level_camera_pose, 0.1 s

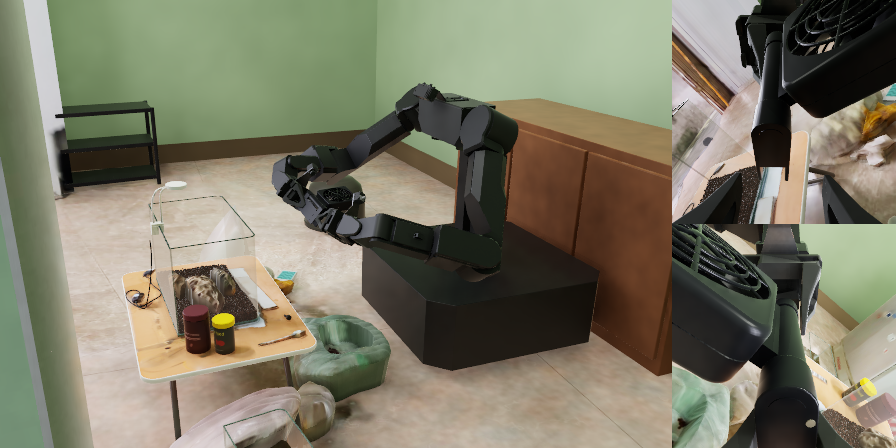R -89 591 1771, 42 18 -89, -66 -61 -44, 21. L -30 606 1674, -60 11 79, 67 60 43, 46. Camera 800, 0 34 94, 100 0 0
R478648693542518411434439456021 L493652669440511579567560543046

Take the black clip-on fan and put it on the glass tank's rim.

R478648693542518411434439456000 L490650672440509580567561543045
